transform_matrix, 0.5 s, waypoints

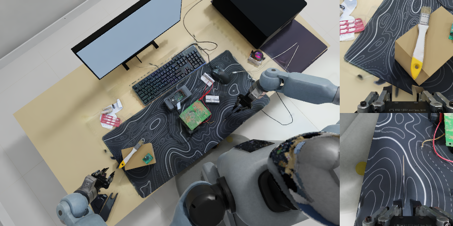R 266 -161 31, -20 43 -88, 91 42 0, 15. L 187 547 149, 28 -33 -90, -74 -68 2, 33. Camera 165 255 1277, 17 -6 -98, -34 -94 0
right matrix: -0.368 0.909 -0.196 0.266 0.799 0.417 0.433 -0.161 0.476 0.003 -0.880 0.031; gripper: 0.015
left matrix: 0.618 -0.736 0.276 0.187 -0.659 -0.677 -0.327 0.547 0.427 0.021 -0.904 0.149; gripper: 0.033

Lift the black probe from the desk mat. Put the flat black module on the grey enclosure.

right matrix: -0.368 0.909 -0.198 0.266 0.798 0.417 0.434 -0.161 0.477 0.001 -0.879 0.031; gripper: 0.014
left matrix: 0.829 -0.517 0.212 0.168 -0.501 -0.856 -0.128 0.629 0.248 0.000 -0.969 0.056; gripper: 0.038
